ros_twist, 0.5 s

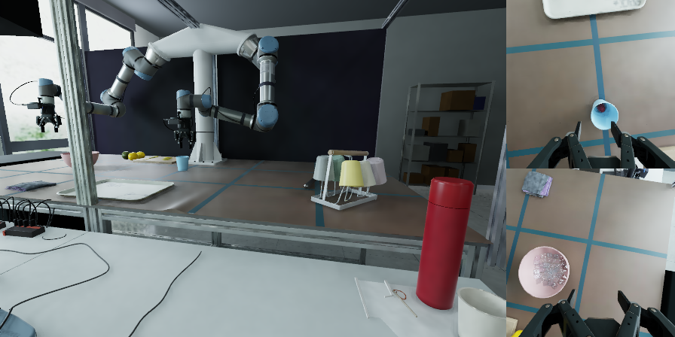R 449 -849 224, 7 3 -100, 15 -99 -2, 87. L 356 37 145, 0 0 -100, -14 -99 0, 63. Camera 1677 753 282, -96 -22 -18, -22 97 0

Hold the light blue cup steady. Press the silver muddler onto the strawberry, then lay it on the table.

right_twist: {linear: {x: 0.000, y: 0.000, z: 0.000}, angular: {x: 0.00, y: 0.00, z: 0.00}}
right_gripper: {position: 0.087}
left_twist: {linear: {x: 0.177, y: 0.235, z: -0.084}, angular: {x: 0.20, y: 0.07, z: -0.14}}
left_gripper: {position: 0.063}
